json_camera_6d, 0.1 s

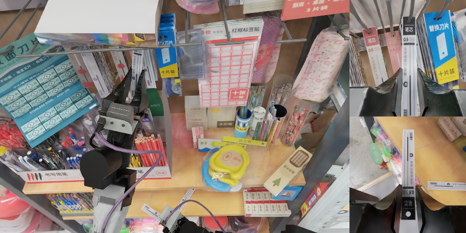R -18 368 929, -70 -15 70, 54 -76 37, 21. L -83 -92 584, 21 -97 -16, 98 21 -2, 21. Camera 1065, -10 -61 -78
{"right": {"position": [-0.018, 0.368, 0.929], "rotation": [-0.475, -0.636, -0.608, 0.539, -0.756, 0.371], "gripper": 0.021}, "left": {"position": [-0.083, -0.092, 0.584], "rotation": [-0.055, 0.150, -0.987, 0.977, 0.213, -0.022], "gripper": 0.021}}

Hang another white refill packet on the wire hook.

{"right": {"position": [0.011, 0.366, 0.877], "rotation": [-0.530, -0.557, -0.639, 0.438, -0.825, 0.357], "gripper": 0.010}, "left": {"position": [-0.082, -0.093, 0.590], "rotation": [-0.049, 0.154, -0.987, 0.977, 0.214, -0.015], "gripper": 0.012}}
